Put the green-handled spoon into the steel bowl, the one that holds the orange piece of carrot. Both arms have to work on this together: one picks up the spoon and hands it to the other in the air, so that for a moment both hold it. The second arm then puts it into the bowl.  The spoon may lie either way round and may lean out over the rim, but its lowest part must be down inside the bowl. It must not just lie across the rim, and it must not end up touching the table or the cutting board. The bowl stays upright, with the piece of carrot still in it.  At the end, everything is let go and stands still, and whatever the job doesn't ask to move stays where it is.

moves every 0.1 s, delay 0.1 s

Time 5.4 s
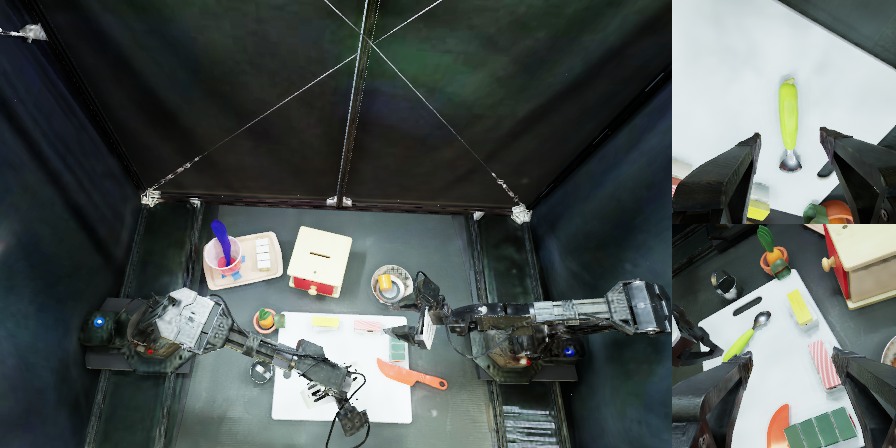C564 R547762316416553511533534588062 L514788279500600501412501453046

L499532497
L496544498
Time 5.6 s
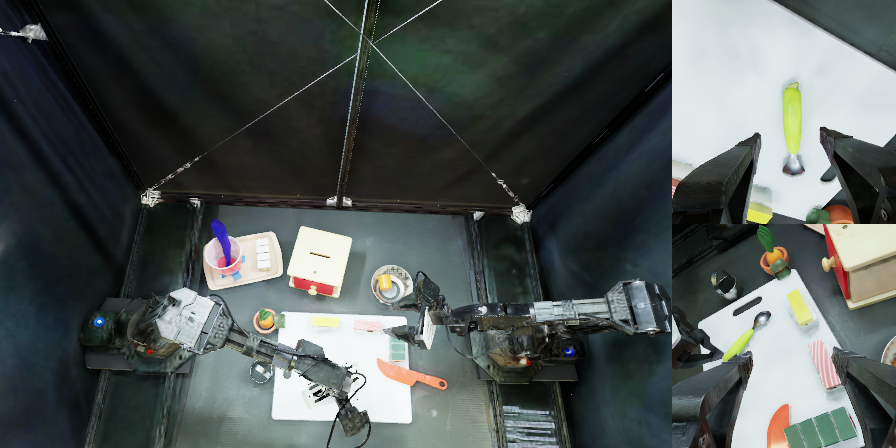C564 R547762316416553511533534588062 L515790279502600500412502453046

L495542500501500503500
L494535500501500503500
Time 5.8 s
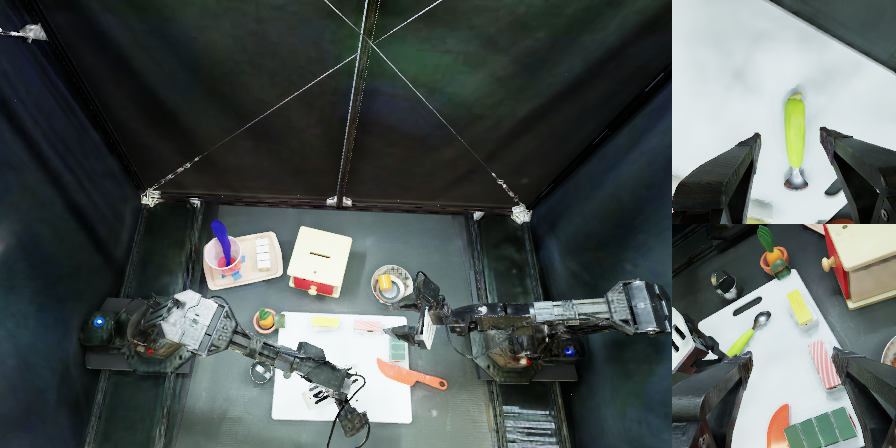C564 R547762316416553511533534588062 L516795278503600500412502453046

L494528501501500503500
L494526500501500503500
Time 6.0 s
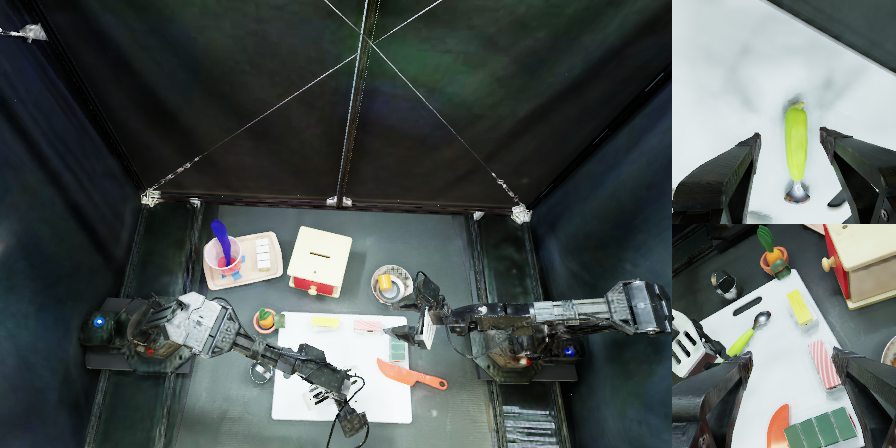C564 R547762316416553511533534588062 L516799278503600500412502453046

L494520501501500503500
L493516501501500503500
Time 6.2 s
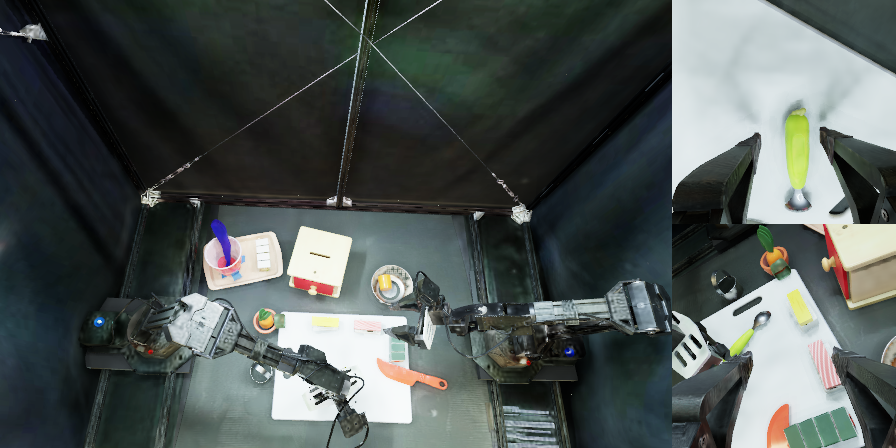C564 R547762316416553511533534588062 L516801278503600500412502453046

L493513502501500503500
L494512501
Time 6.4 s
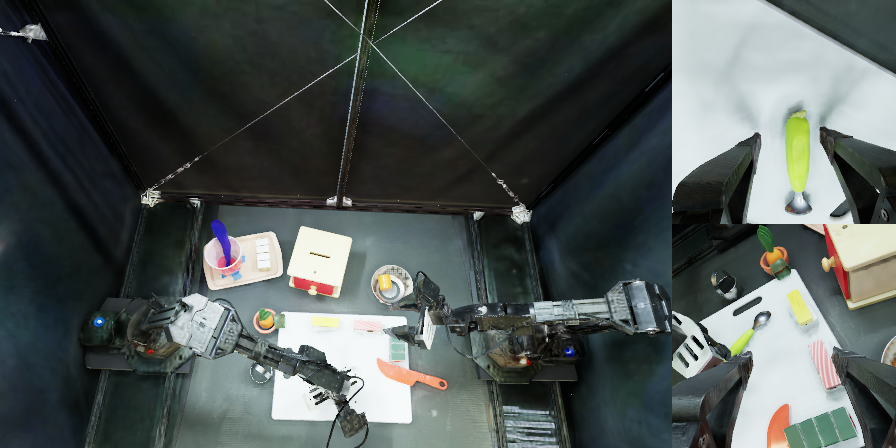C564 R547762316416553511533534588062 L516802278503600500412502453046

L493512501501500503500
L493512501501500503500
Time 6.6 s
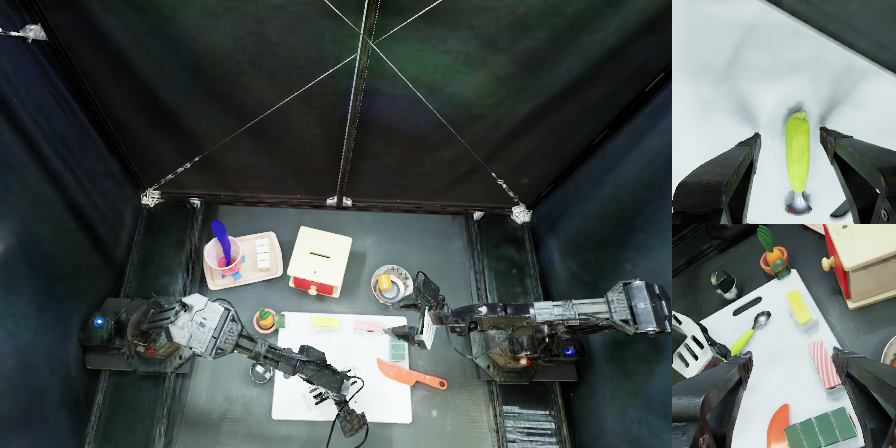C564 R547762316416553511533534588062 L515802278502600500412502453046

L495509501
L497505500
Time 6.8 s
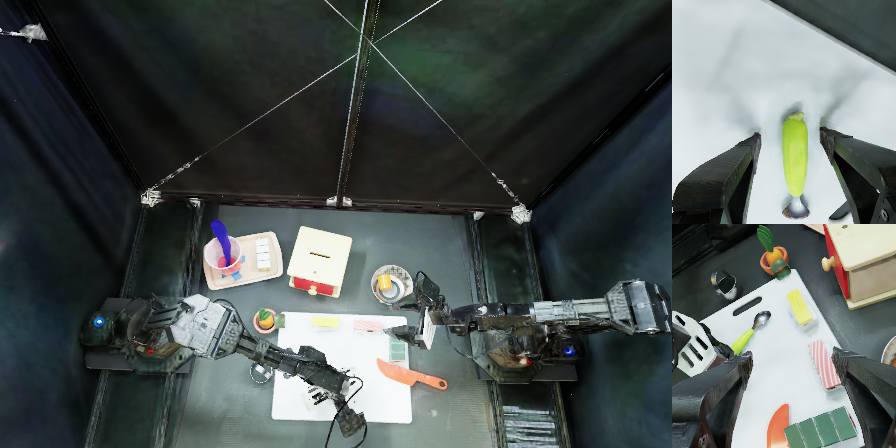C564 R547762316416553511533534588062 L515804278501600500412501453046

L499503500
L499502499
